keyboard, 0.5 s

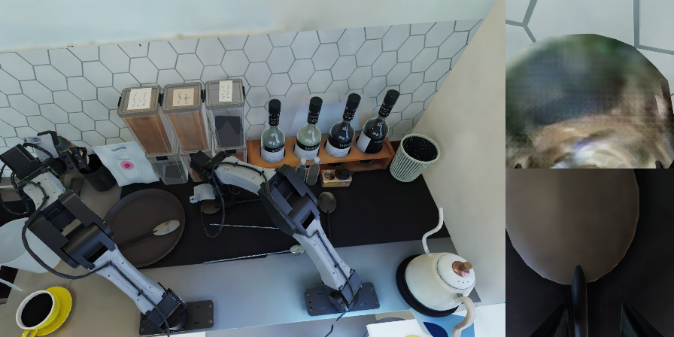R -116 869 463, -1 99 12, -15 -12 98, 32. L -598 704 548, -10 48 87, 97 -15 20, 83. Camera 888, -2 82 57, 100 3 0

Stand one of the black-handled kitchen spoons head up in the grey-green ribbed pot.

L> x40
